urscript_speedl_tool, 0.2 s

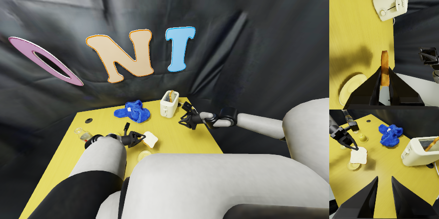R 103 447 343, -68 64 36, 47 -1 88, 32. L -133 550 287, 80 44 42, 48 -88 1, 15. Base. Camera 688, 0 72 70, 100 0 0

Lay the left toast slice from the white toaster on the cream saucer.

speedl(in_tool([0.000, 0.000, 0.000, 0.00, 0.00, 0.00]), a=5) # right
rq_move(160) # right
speedl(in_tool([-0.067, -0.049, -0.039, -0.04, -0.15, -0.11]), a=5) # left
rq_move(217) # left
set_base([0.000, 0.000, 0.00])
